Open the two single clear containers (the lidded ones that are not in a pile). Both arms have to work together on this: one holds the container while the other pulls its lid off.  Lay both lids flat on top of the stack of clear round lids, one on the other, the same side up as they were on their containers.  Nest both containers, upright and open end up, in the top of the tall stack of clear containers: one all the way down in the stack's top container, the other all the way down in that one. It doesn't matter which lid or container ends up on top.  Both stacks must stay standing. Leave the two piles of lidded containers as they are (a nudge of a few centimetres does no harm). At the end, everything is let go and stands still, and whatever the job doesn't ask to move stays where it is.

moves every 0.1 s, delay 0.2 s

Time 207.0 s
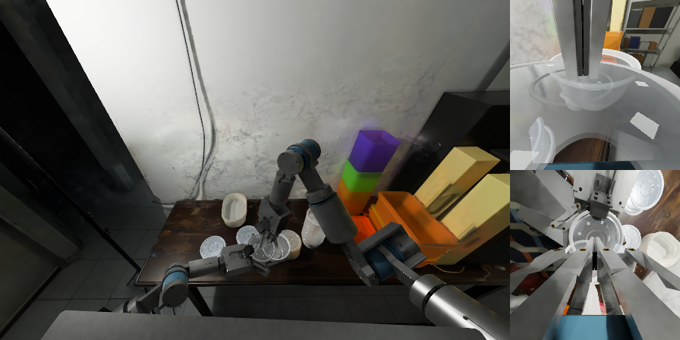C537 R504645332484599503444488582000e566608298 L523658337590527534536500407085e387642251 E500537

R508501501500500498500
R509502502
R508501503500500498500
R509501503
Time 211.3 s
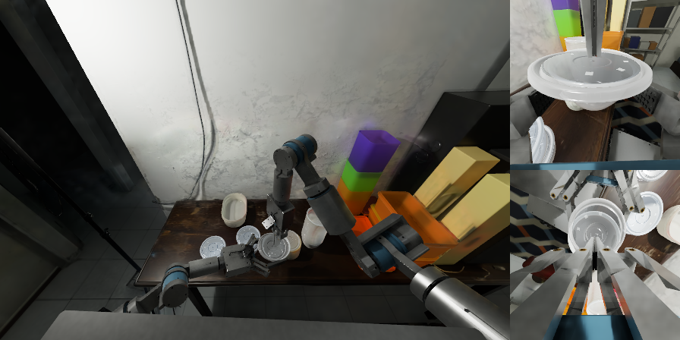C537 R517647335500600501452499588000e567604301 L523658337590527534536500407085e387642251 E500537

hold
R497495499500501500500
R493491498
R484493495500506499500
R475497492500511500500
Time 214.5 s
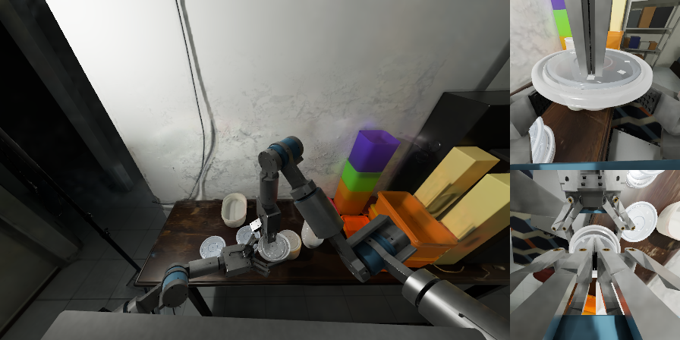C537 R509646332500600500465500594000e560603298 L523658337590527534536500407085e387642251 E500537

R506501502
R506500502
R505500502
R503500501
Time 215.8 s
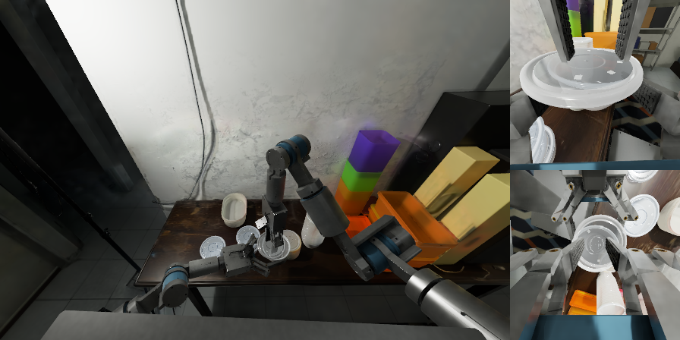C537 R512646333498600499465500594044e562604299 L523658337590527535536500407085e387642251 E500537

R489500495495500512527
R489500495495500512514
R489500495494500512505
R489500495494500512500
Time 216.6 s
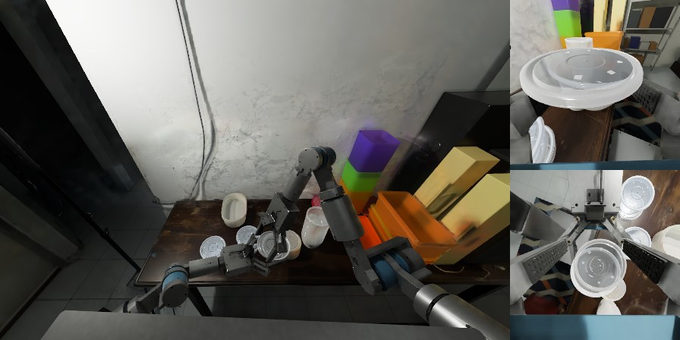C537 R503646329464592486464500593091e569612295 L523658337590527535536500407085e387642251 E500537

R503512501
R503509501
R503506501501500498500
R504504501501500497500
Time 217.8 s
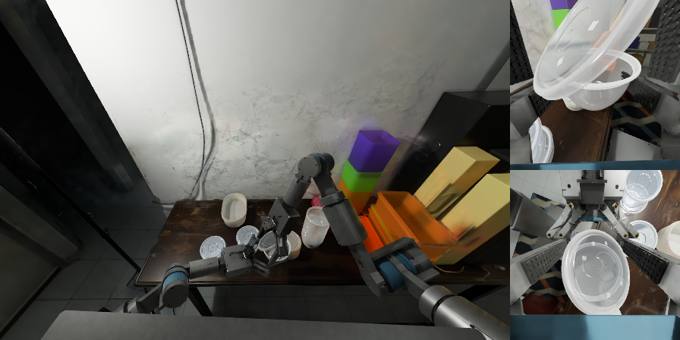C537 R505652330468594488464500593092e573614295 L524658336590527534535500406085e387642251 E500537

hold
R499499500
hold
R499499499
R498498499
R498497499
R499497499
R499497500
R499497500
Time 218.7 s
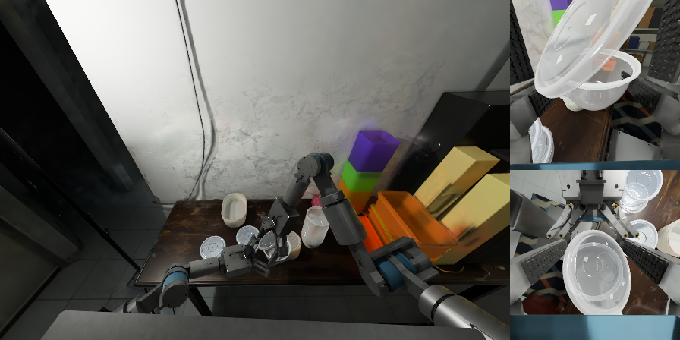C537 R505652330468594488465500594092e573614295 L524658336590527534535500406085e387642251 E500537

R499497500
R499497500
R500496500
R500496500
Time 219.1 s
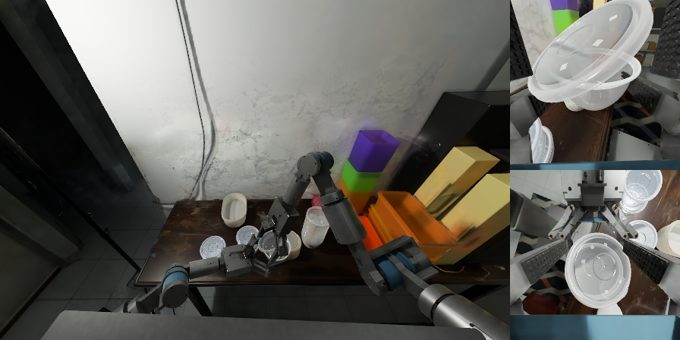C537 R505651330469594488465500594092e572614295 L524658336590527534535500406085e387642251 E500537

R499495500
R499494500
R499496500
hold
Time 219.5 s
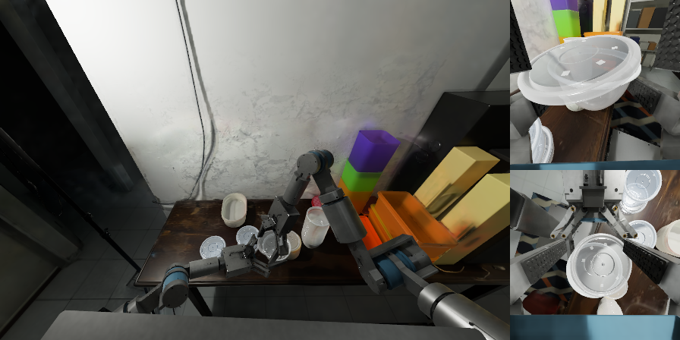C537 R505649330469594488465500594092e572613296 L524658336590527534535500406085e387642251 E500537

hold
hold
R502495501
R505489502500501500500
R509491502500507497500
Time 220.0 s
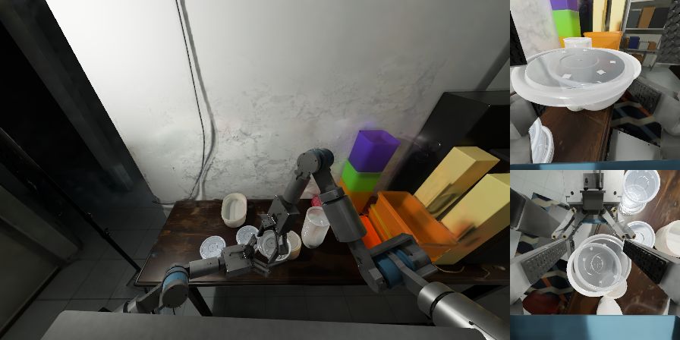C537 R505648330469594488465500594092e572612296 L524658336590527534535500406085e387642251 E500537

R511495502500512494500
R514498502501518492500
R517500502501523490500
R518501502500524489500
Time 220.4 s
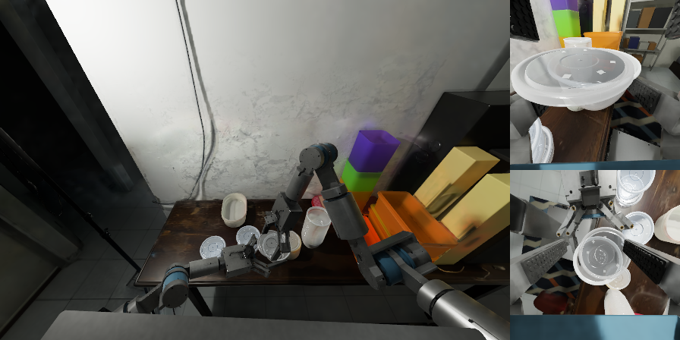C537 R510645331474596493483502598092e571611297 L524658336590527534535500406085e387642251 E500537

R518500502500525489500
R518500502500524489500
R518500502500523489500e495493504
R514501501500519491500e498494504
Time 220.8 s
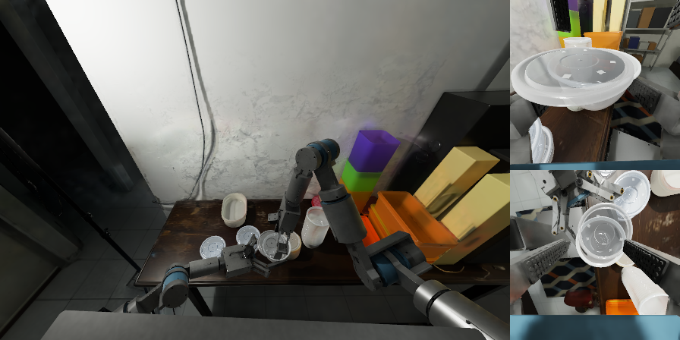C537 R517645331487599499517504598092e568610296 L524658336590527534535500406085e387642251 E500537

R511502501500514493500
R506509501500508496500
R501515501500503498500
R500513501
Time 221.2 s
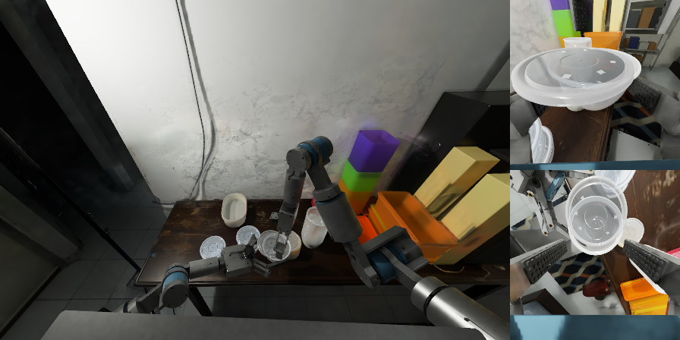C537 R523646332499600500542500591092e567609297 L524658336590527534535500406085e387642251 E500537

R500510500
R500505500
hold
hold
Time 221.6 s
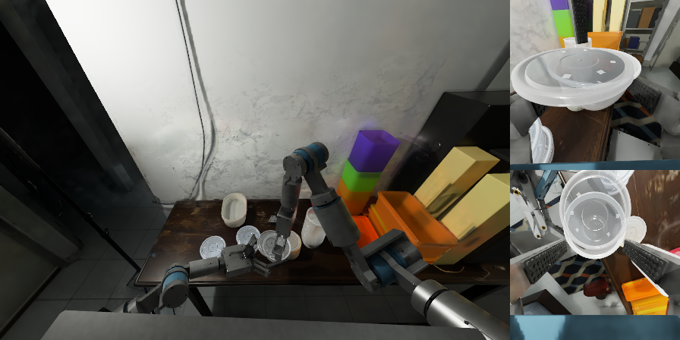C537 R522650332500600500543500590092e567611296 L524658336590527534535500406085e387642251 E500537

hold
R500502500
R500504500
R500504500
R500504500
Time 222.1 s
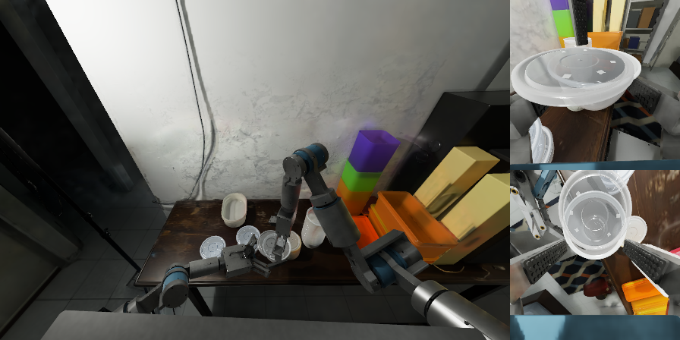C537 R522651332500600500543500590092e567611296 L524658336590527534535500406085e387642251 E500537

R498502501
R495501502
R494500502
R494500502e501496504
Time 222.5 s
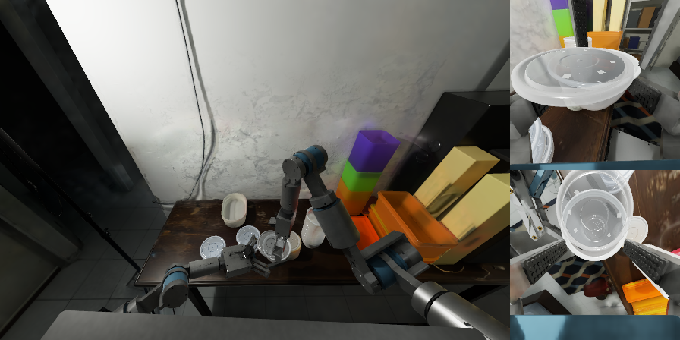C537 R522652332500600500543500590092e567611295 L523658337590527534535500406085e387642251 E500537

R497500502e503497504
R499500501
R499500500501499500493
R499499500500499500493
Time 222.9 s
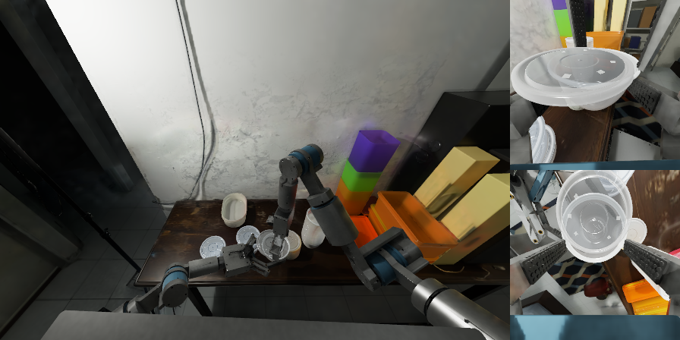C537 R521652333500600500544500590092e567610296 L523658337590527535536500407085e387642250 E500537

R500499500500500500494
hold
hold
hold
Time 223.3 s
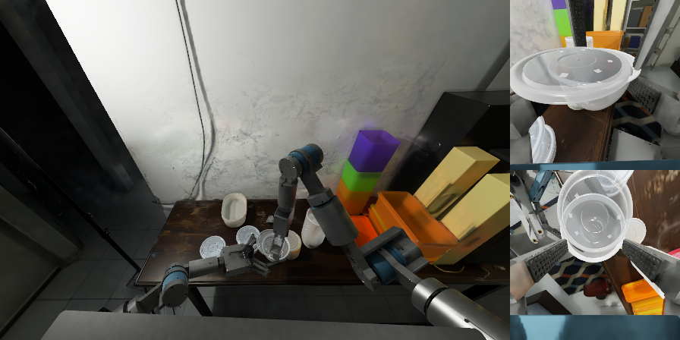C537 R521652333501600500544499590089e567610296 L523658337590527535536501407085e387642250 E500537

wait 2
R502500499
R504499498
R507499497
R509500496
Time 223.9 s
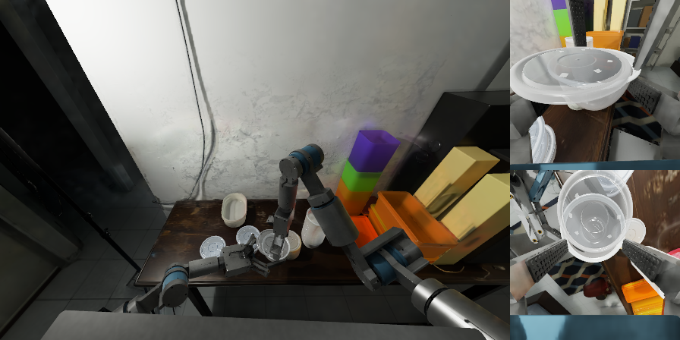C537 R521652333500600501544499590089e568611296 L523658337590527534536501407085e387642251 E500537

R510500495
R512500494
R511500495
R510501496
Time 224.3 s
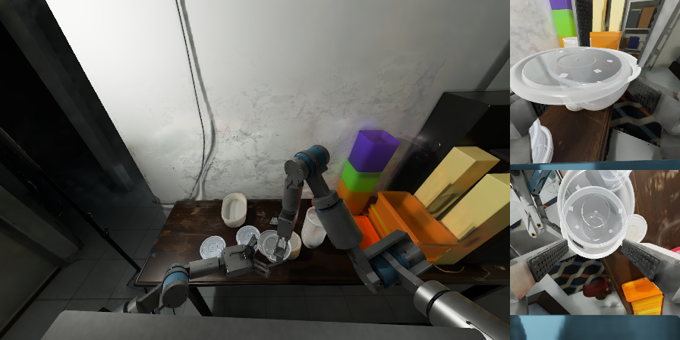C537 R524652331500600501543499590088e570612296 L524658336590527534535500406085e387642251 E500537

R506500498
R502500500e506500503
Re504499503
hold
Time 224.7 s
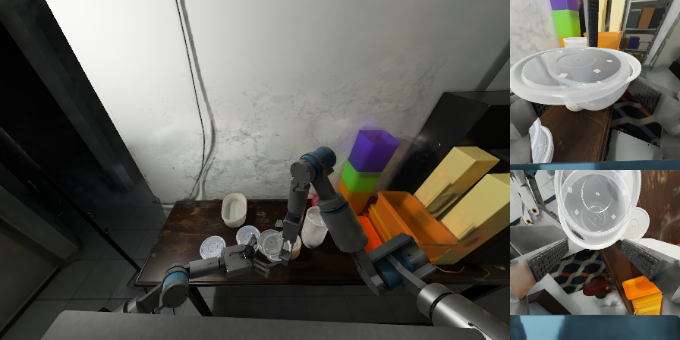C537 R527652329500600500543500590087e572614295 L524658336590527534535500406085e387642251 E500537

hold
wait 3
R500493500
R500486500
R497478505500504500460
